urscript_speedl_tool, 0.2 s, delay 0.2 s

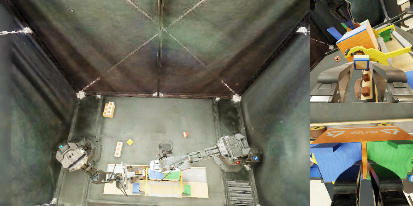R 54 1070 111, 1 100 0, 100 -1 -4, 7. L -80 1135 98, 99 8 11, 7 45 -89, 30. Camera 1240, 0 90 44, 100 0 0

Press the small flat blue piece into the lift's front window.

speedl(in_tool([-0.003, 0.000, 0.005, 0.00, 0.00, 0.00]), a=5) # right
rq_move(255) # right
speedl(in_tool([0.036, 0.002, -0.004, 0.00, 0.09, -0.01]), a=5) # left
rq_move(255) # left
